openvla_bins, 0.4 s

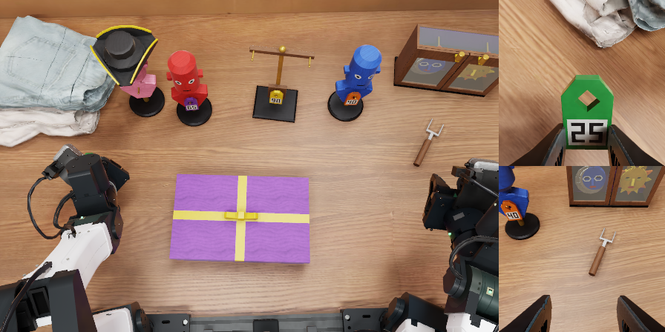R 343 28 726, 11 -59 80, 99 13 -4, 41. L -315 3 884, -32 -42 85, 68 -72 -10, 27. Camera 899, 0 -33 -94

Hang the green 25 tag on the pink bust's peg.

128 128 128 128 128 128 118 155 102 135 150 111 174 58
